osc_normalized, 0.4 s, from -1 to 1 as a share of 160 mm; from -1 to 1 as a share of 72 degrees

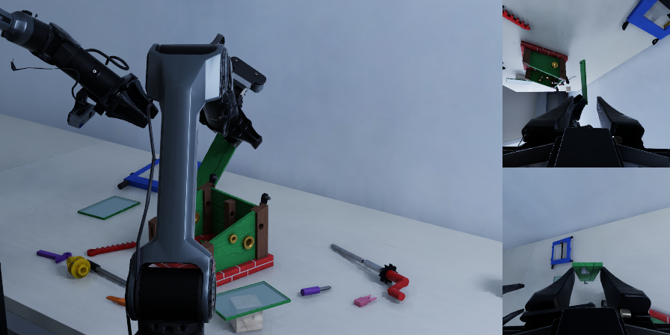R 482 37 191, 64 41 -65, 11 -88 -45, 45. L 419 188 211, 42 -68 -60, 89 44 13, 43. Camera -577 -894 577, 73 61 -31, 64 -77 0

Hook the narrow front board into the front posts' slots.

[-0.188, 0.275, 0.151, -0.068, -0.109, 0.139, 1.00, 0.001, 0.002, 0.000, 0.001, -0.002, 0.001, 0.16]
